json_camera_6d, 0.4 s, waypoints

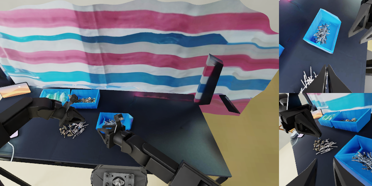R -165 159 862, -82 -26 50, 56 -24 79, 27. L -260 120 889, 74 37 57, 28 60 -75, 3. Camera 883, 3 -62 -79
{"right": {"position": [-0.165, 0.159, 0.862], "rotation": [0.087, -0.935, -0.344, 0.559, -0.240, 0.793], "gripper": 0.027}, "left": {"position": [-0.260, 0.120, 0.889], "rotation": [0.615, -0.712, -0.338, 0.278, 0.597, -0.752], "gripper": 0.003}}

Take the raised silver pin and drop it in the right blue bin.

{"right": {"position": [-0.208, 0.192, 0.846], "rotation": [0.276, -0.923, -0.267, 0.426, -0.131, 0.895], "gripper": 0.028}, "left": {"position": [-0.241, 0.137, 0.850], "rotation": [0.325, -0.911, -0.255, 0.443, 0.385, -0.810], "gripper": 0.000}}
